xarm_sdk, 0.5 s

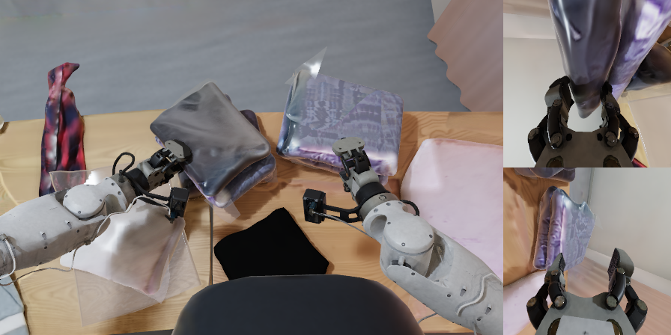R 439 -191 265, 82 22 -52, 50 14 85, 84. L 489 158 164, 57 -72 -40, -35 23 -91, 51. Camera 180 10 1051, 30 -1 -95, -4 -100 0
right.set_servo_cartesian([439.2, -190.6, 265.0, 121.5, 0.2, 105.3])
right.set_gripper_position(597)
left.set_servo_cartesian([489.3, 157.6, 163.5, -114.0, -7.0, -138.4])
left.set_gripper_position(364)

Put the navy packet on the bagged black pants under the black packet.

right.set_servo_cartesian([439.2, -190.6, 265.1, 121.5, 0.1, 105.4])
right.set_gripper_position(600)
left.set_servo_cartesian([490.3, 157.9, 155.3, -114.1, -7.0, -138.1])
left.set_gripper_position(87)
